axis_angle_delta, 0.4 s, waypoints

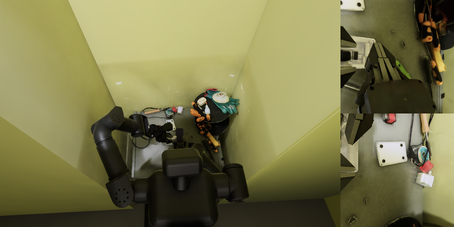R 399 -24 55, 72 0 -69, 0 -100 0, 2. L 391 32 68, 1 -62 -79, -100 -2 0, 29. Camera -171 35 1303, 53 -1 -85, -5 -100 -2

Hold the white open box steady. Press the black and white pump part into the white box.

right position: 0.0 0.0 0.0; rotation: -0.26 0.71 -0.66 0.1; gripper: 0.0
left position: 0.0 0.0 1.1; rotation: -0.82 0.27 -0.51 0.1; gripper: 2.9
